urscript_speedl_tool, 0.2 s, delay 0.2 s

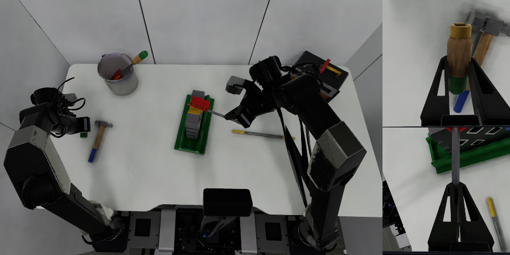R 99 640 306, -65 76 6, 40 28 87, 8. L -396 762 322, 0 96 29, 100 -3 9, 23. Camera 824, -2 92 39, 100 2 0

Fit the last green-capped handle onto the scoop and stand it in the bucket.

speedl(in_tool([-0.035, -0.052, -0.033, 0.12, -0.04, 0.68]), a=5) # right
rq_move(255) # right
speedl(in_tool([0.002, 0.085, -0.041, -0.16, 0.27, 0.62]), a=5) # left
rq_move(255) # left
